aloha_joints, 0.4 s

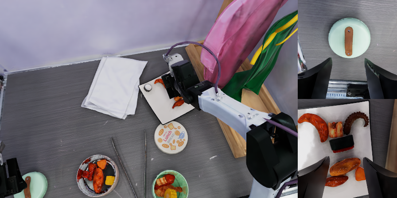R joints 15 119 84 -13 14 -3, 507 -212 61, 69 -6 -73, 14 -97 21, 63. L joints 25 83 61 -52 7 22, 250 418 102, 29 1 -96, 5 -100 1, 57. Camera 147 2 769, 42 -10 -90, -22 -98 0
[0.443, 1.455, 1.066, -0.909, 0.116, 0.377, 0.65, 0.262, 2.070, 1.462, -0.235, 0.238, -0.049, 0.71]

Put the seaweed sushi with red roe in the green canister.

[0.443, 1.455, 1.066, -0.909, 0.116, 0.377, 0.66, 0.260, 2.064, 1.481, -0.175, 0.208, -0.089, 0.72]
